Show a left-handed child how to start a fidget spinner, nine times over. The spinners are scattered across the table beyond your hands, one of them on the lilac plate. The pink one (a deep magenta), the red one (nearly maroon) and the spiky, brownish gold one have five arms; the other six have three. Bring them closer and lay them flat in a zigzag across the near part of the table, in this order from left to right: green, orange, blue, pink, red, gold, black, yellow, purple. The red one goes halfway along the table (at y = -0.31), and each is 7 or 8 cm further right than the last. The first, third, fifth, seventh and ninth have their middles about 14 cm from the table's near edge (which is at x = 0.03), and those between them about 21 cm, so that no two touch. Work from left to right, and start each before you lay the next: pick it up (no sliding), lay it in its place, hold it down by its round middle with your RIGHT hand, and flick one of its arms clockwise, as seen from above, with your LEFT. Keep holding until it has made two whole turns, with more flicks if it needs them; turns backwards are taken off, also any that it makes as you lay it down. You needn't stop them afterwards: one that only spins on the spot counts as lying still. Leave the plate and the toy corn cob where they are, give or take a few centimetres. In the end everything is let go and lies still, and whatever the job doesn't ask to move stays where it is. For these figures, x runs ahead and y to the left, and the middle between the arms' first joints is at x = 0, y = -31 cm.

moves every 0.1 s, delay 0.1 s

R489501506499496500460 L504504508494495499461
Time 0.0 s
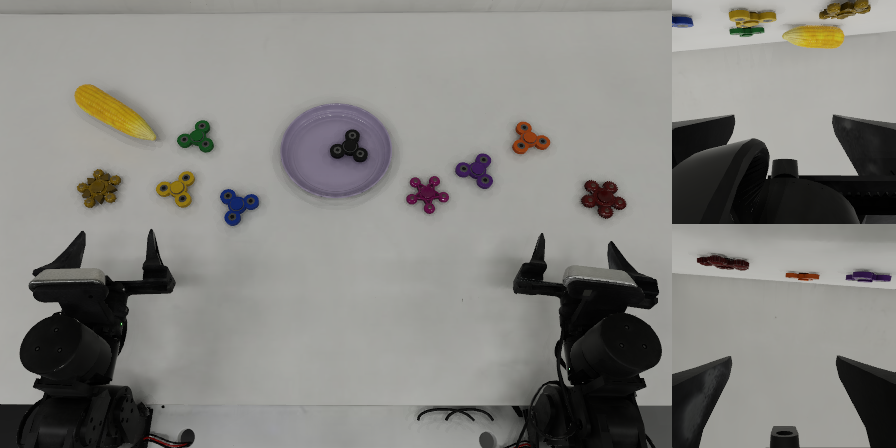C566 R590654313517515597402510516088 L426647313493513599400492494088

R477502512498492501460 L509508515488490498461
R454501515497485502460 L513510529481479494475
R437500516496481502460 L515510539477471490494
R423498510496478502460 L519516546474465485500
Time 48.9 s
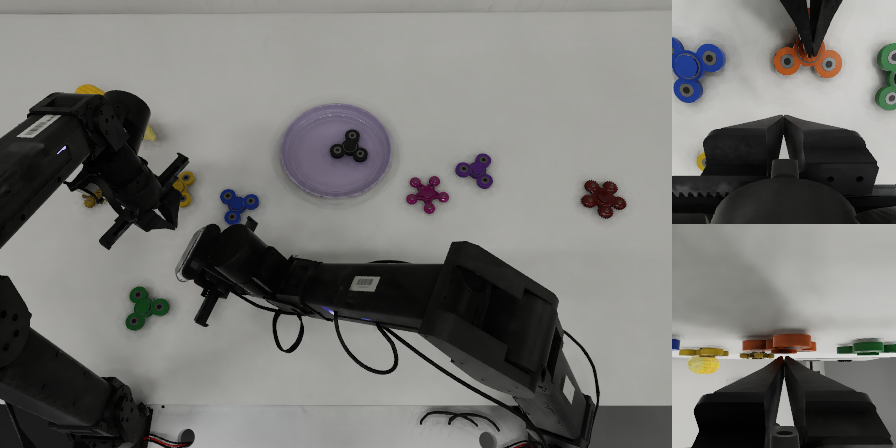C566 R446673310421553531464501407000 L438667322514599491446500416000

R501503500
R501503500
R501503499
R501503499
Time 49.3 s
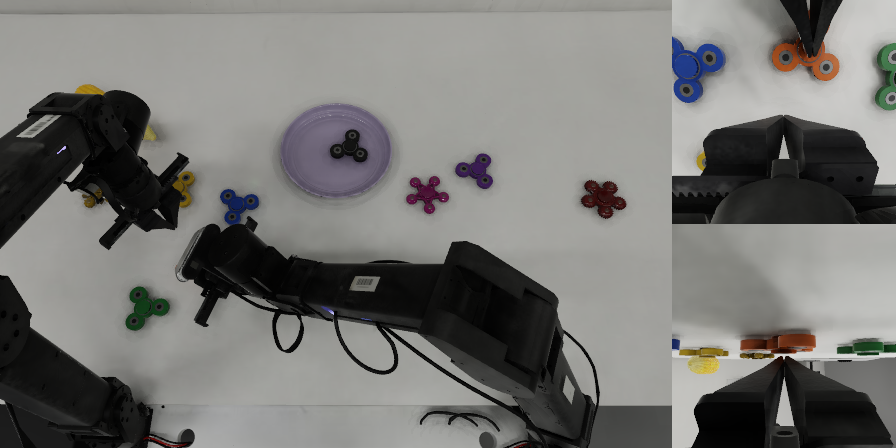C566 R446673310421553531464501407000 L438667323514599491446500416000

R501503499
R501503499
R501503499
R502503500
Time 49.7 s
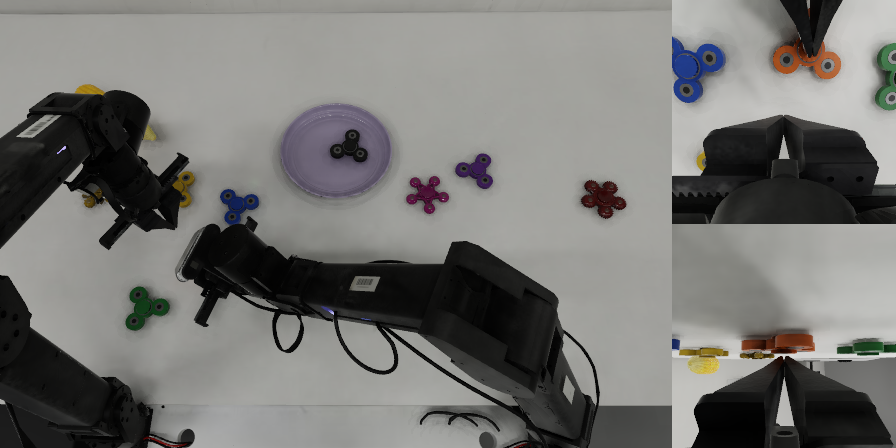C566 R446673310421553531464501407000 L438667323514599491446500416000

R502503500
R501503499
R501503499
R501503499
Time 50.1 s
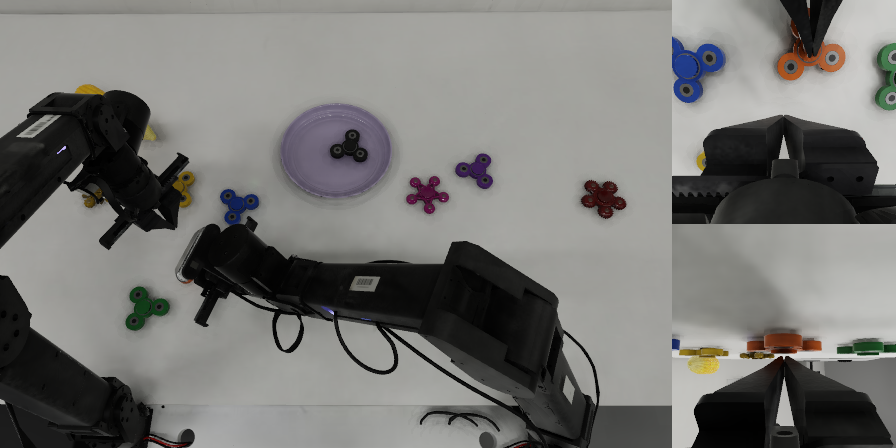C566 R446673310421553531464501407000 L438667323514599491446500416000

R501503499
R501503499
R502503500
R501503499
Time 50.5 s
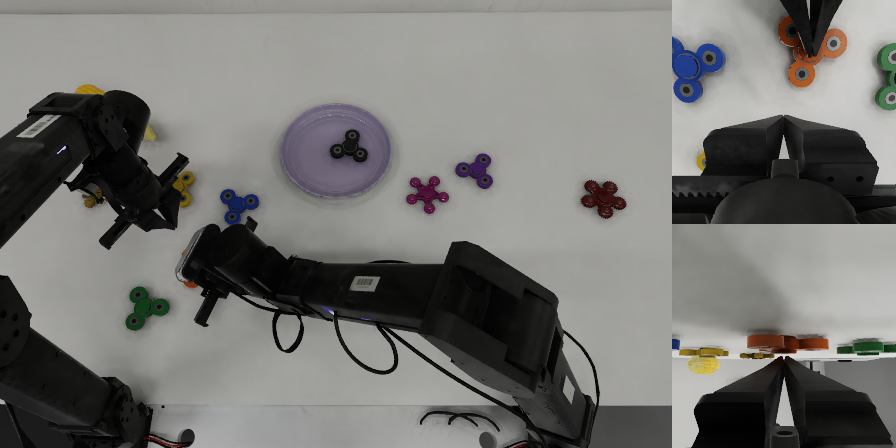C566 R446673310421553531464501407000 L438667323514599491446500416000

R501503499
R501503499
R501503500
R502503500
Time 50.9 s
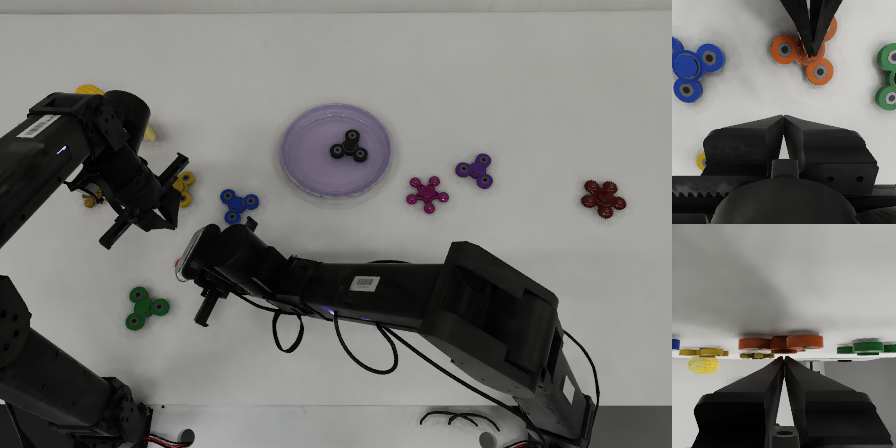C566 R446673310421553531464501407000 L438667323514599491446500416000

R501503499
R501503499
R501503499
R501503499
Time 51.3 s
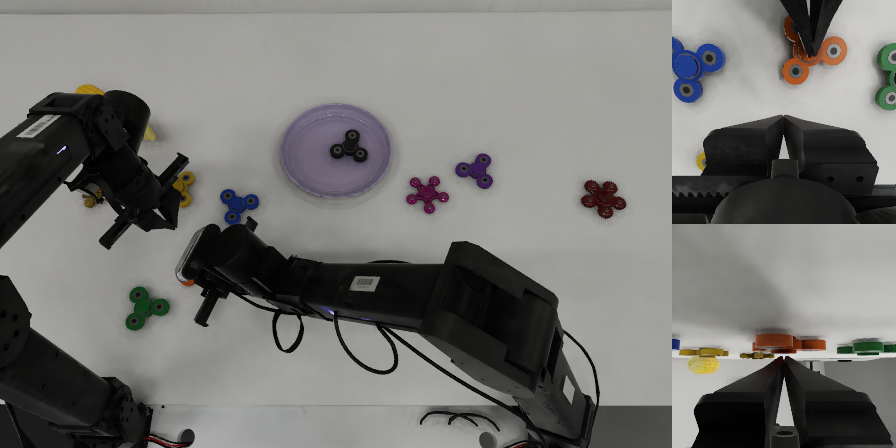C566 R446673310421553531464501407000 L438667323514599491446500416000

R501503499
R501503499
R502503500
R502503500
R501503499
R501503499
R501503499
R501503499
R501503499
R501503499
R501503499
R502503500
R502503500
R501503499
R501503499
R501503499
R501503499
R501503499
R501503499
R501503499
R502503499
R502503500
R501503500
R501503499
R501503499
R496491501 L502495500502505503540
R491480504 L503491500503511505540
R505475497 L506491502508523509538
R520471489502499503500 L508495504512532512518
R539471478503498507500 L511498506516540513506
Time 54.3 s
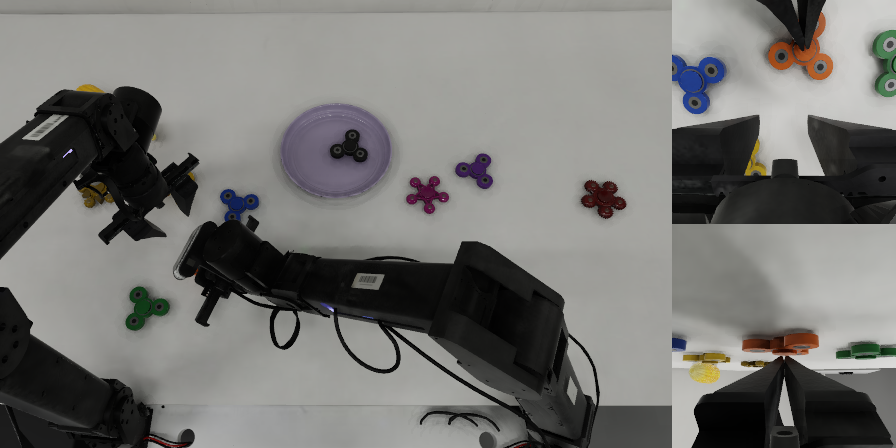C566 R450673309426560529464501407000 L440664323506600495431500427045

R550473471504497509500 L511499509519543512500
R551473470505497511500 L512498509521544509500
R547472471505497512500 L514498510522544507500
R531472479504497511500 L515498510522542503500
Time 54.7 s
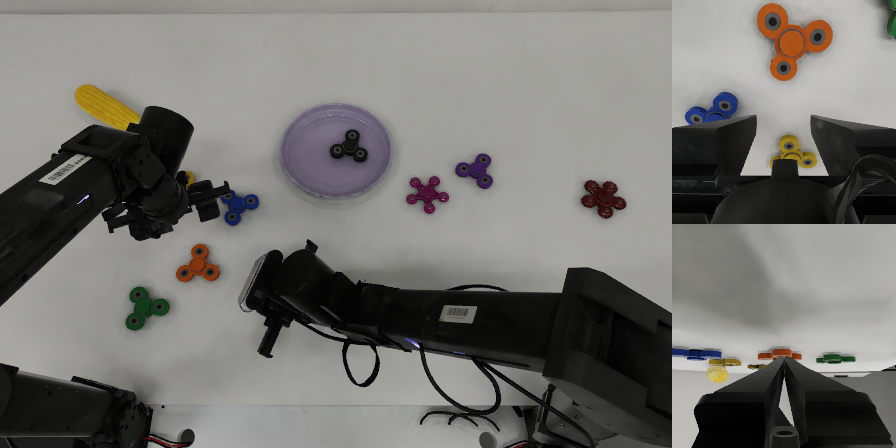C566 R474672297426560529465501407000 L445664324496598517404501473048

R518474486504497510500 L515498510522540501500
R503476494504497510500 L513498509517530499500
R494477499504498509500 L511499508513522498500
R488476502504498509500 L506499506508512498500
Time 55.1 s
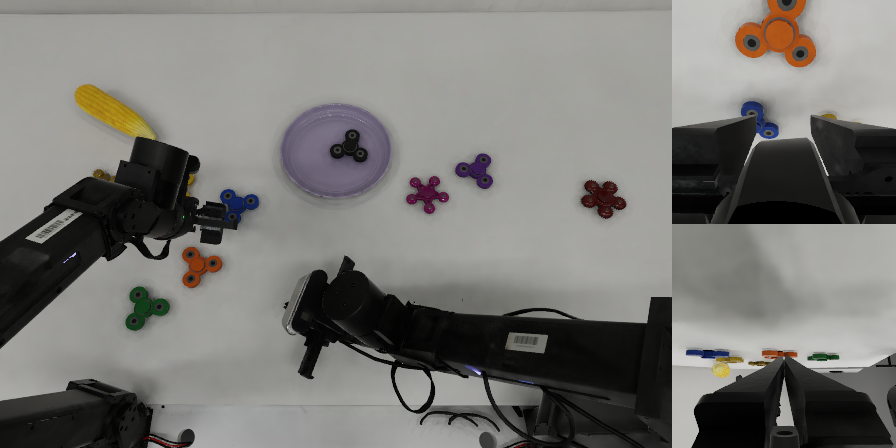C566 R484671292424559528466501406000 L449665325507593537401501516048

R488477502504498509500 L504498504504505499500
R488477503504498509500 L503497504502502499500
R488477503503498509500 L502497503
R491482502502499507500 L502497503
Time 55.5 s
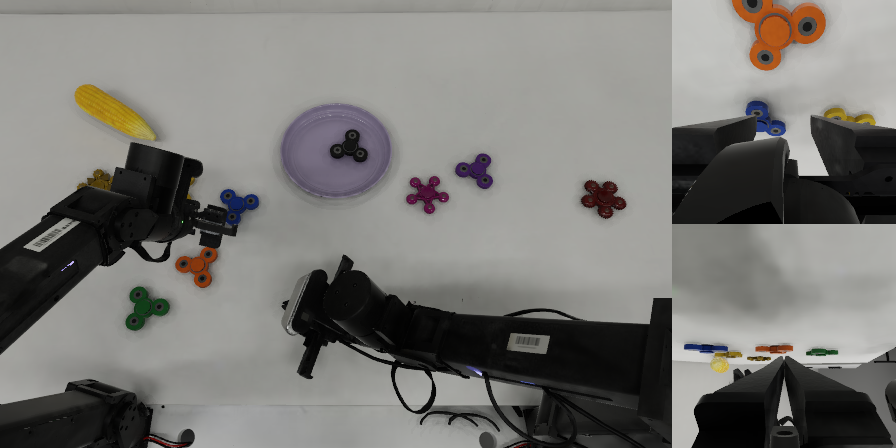C566 R483668292422556528466501406000 L450665326511591540403501523048

R495489501502499504500 L502497503
R498495500 L502498503
R499498500 L501498502
L501499501
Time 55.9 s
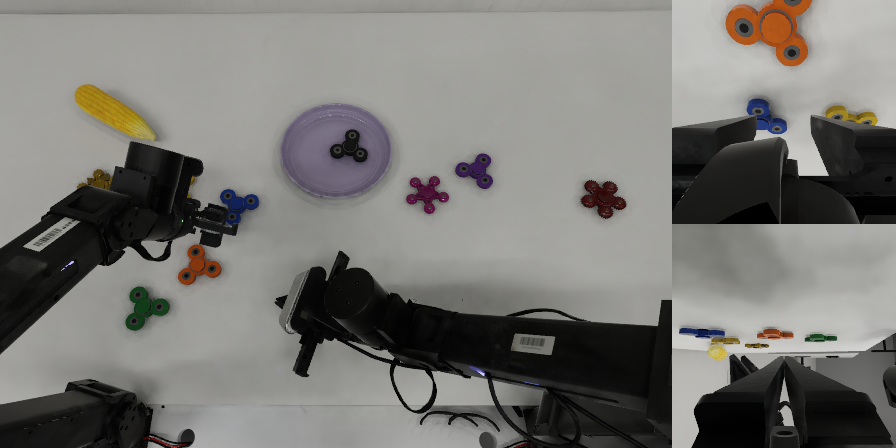C566 R481665292420552529467501406000 L450665326511591540403502524048

hold
hold
hold
hold
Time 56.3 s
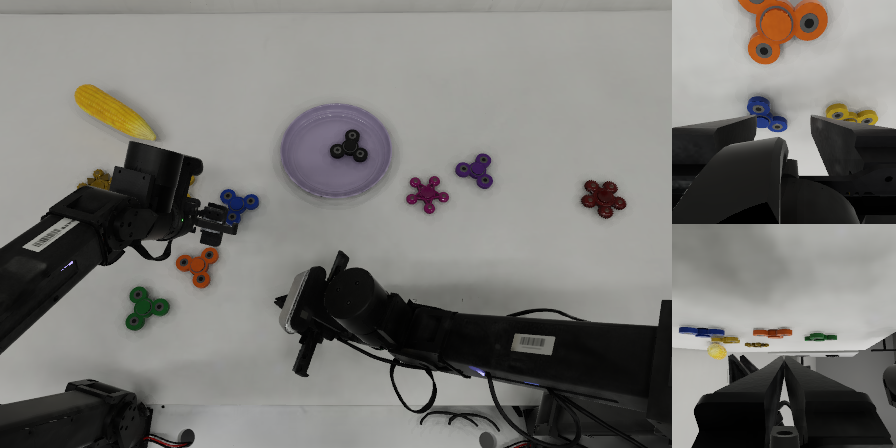C566 R481665292419552529467501406000 L450665326512591541403502524048

hold
hold
hold
hold
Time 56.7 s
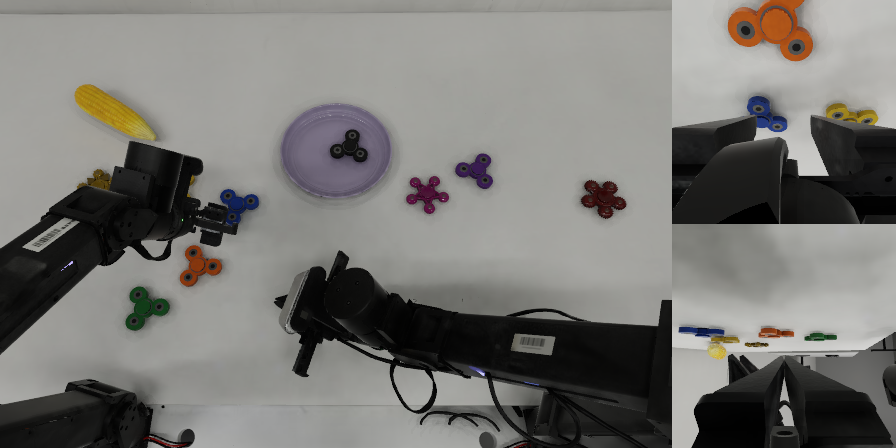C566 R481665292419552529467502405000 L450665326512591541403502524048

hold
L510504506
L520508512
L524516515
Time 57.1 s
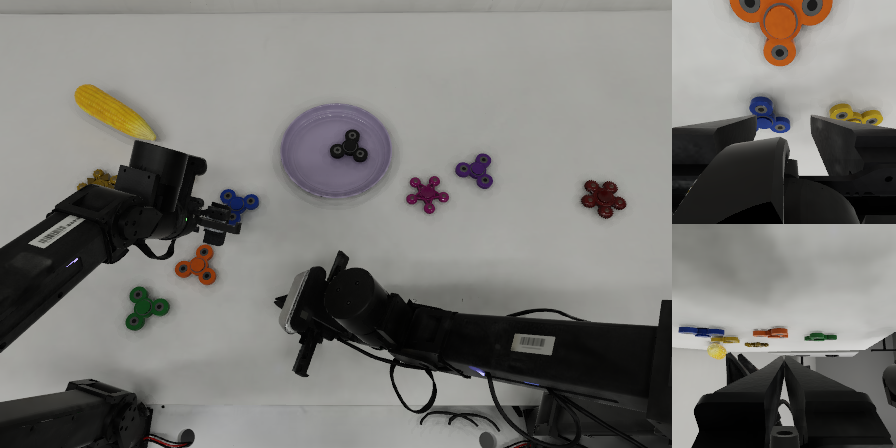C566 R481665292419552529467502405000 L453666327512591540403502525048

L521522515
L512520510
L503515506
L499508502
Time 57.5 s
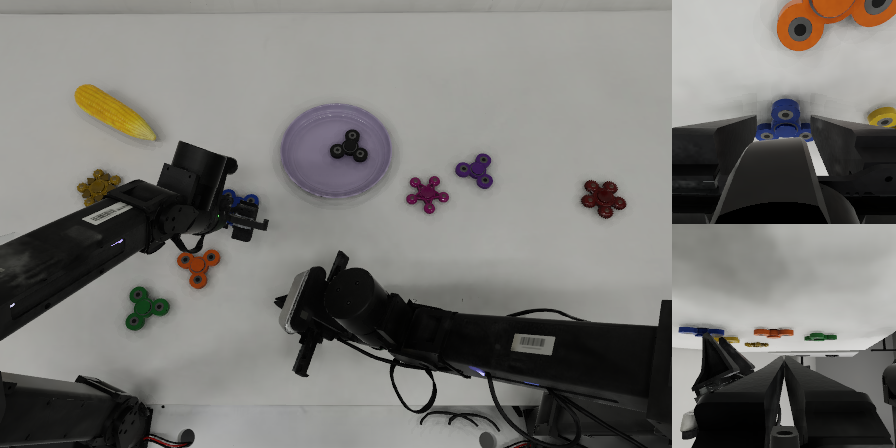C566 R481665292419552529467502405000 L460674332513591540403502525048

L498504501
L498501501
L498501500
L498501500
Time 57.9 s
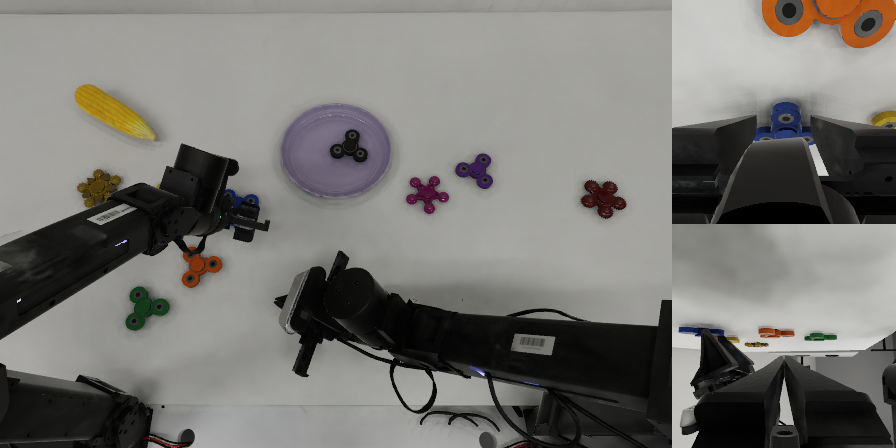C566 R481665292419552529467502405000 L460674332513590541403502525048

L498502500
L498501500
hold
hold
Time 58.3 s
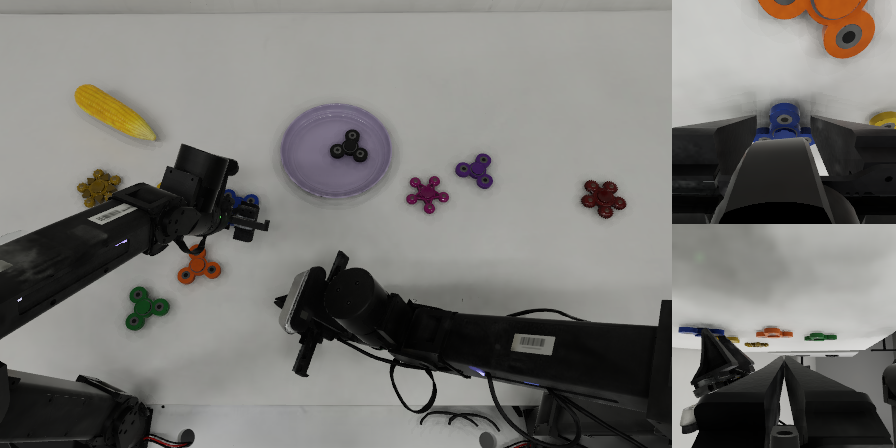C566 R481665292419552529467502405000 L460675332512591541403502525048

hold
hold
hold
hold
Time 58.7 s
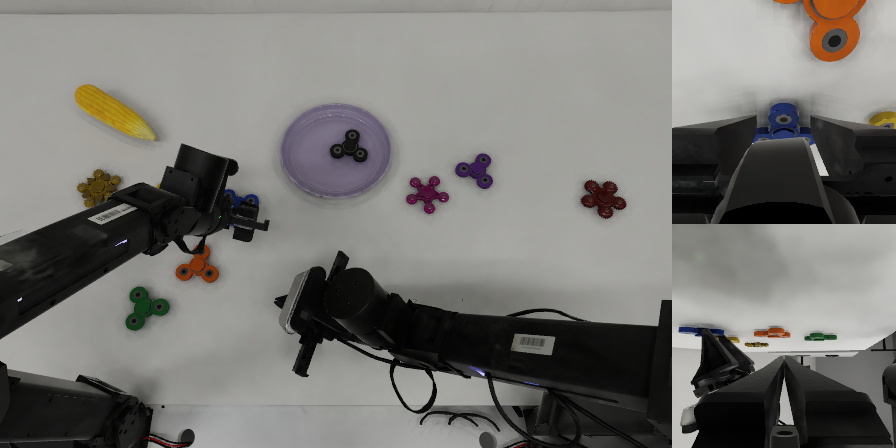C566 R481665292419552529467502405000 L459675332512591541403501524048

hold
L500500499500500500463
L500501499500500500463
L500500500500500500476
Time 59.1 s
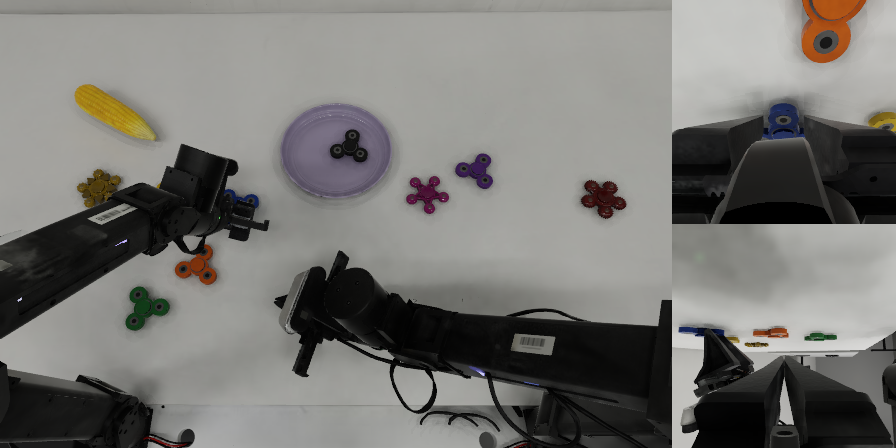C566 R481665292419552529467502405000 L459675332512591541403501524031

L501500500501500500485
L500500500501500500485
L500500500500500500485
L500489500
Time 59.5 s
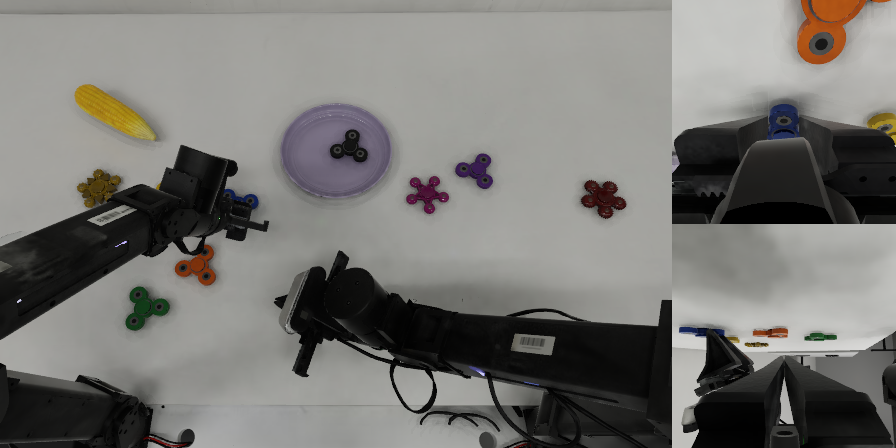C566 R481665292419552529467502405000 L459675332511590541403501524027

L501479499
L503467484501503500490
L504462469501506500490
L505476448499509500490
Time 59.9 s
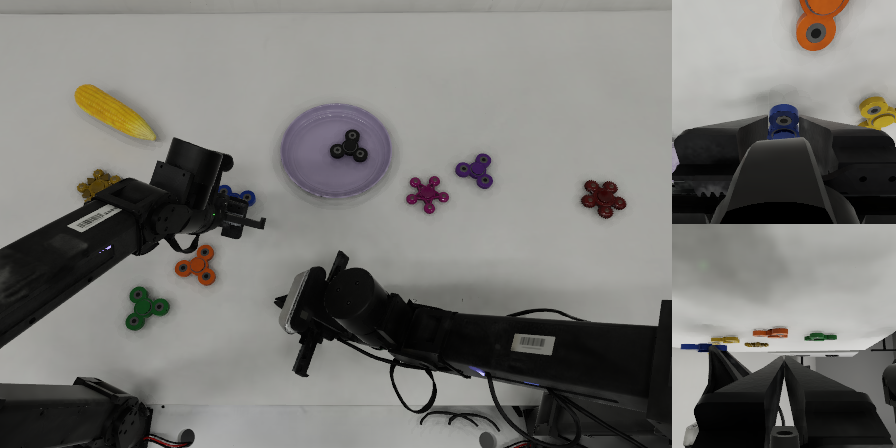C566 R481665292419552529467502405000 L460666329512590542403501526027

L504491435499511500490
L504501429498512501490
L505501431499512500490
L504512440500510500490
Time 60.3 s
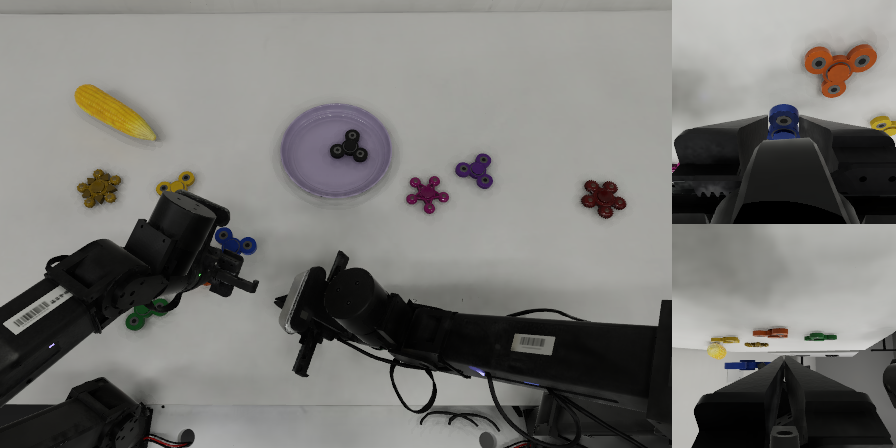C566 R481665292419552529467502405000 L462662304519590539409501541027

L503523447500508500490
L501527471500503500490
L500524492
L502516503
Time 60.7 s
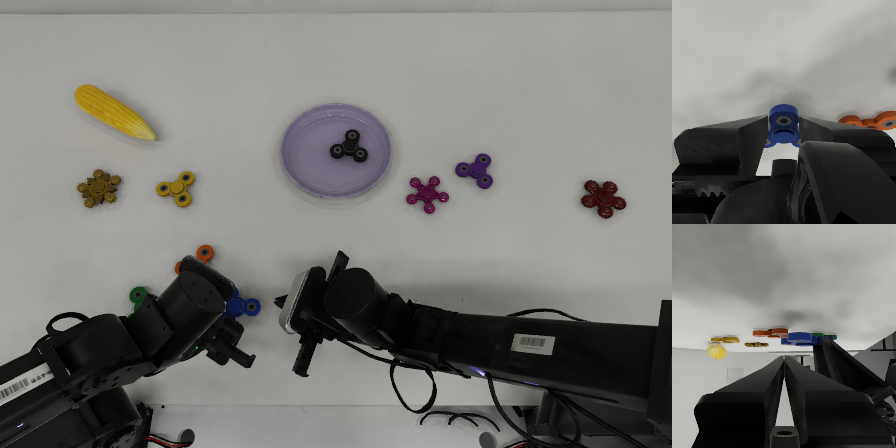C566 R481665292419552529467502405000 L463670287521591535413501550027

L503511504
L503504504
L502500503
L502498502
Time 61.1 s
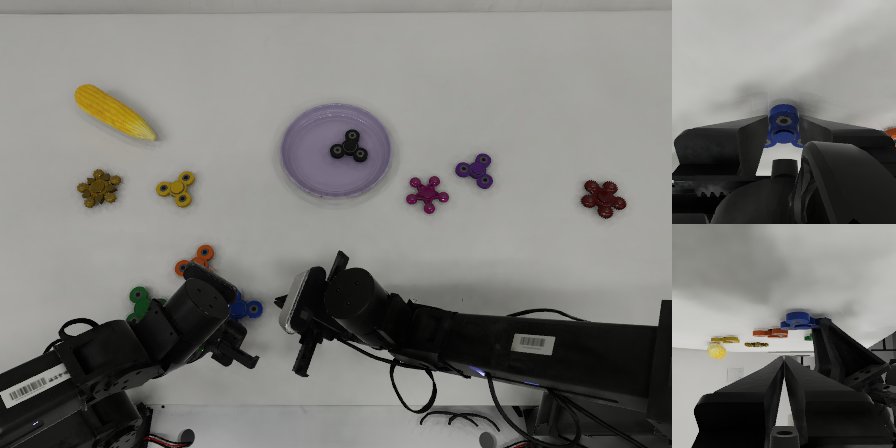C566 R481665292419552529467502405000 L463675287522591536413501549027

L501498502
L501498502
L502498501
L502499501
L501499501
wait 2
